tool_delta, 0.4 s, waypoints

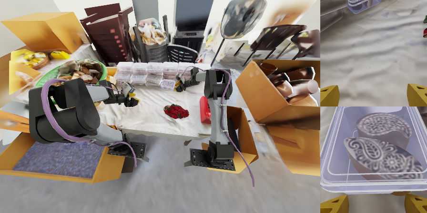R 111 548 600, -83 50 25, 30 1 95, 46. L -185 454 406, 68 53 51, 60 0 -80, 59. Camera 569, -4 81 58, 100 5 0

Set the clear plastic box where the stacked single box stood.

R499501485500499500501 L500500500500500500501
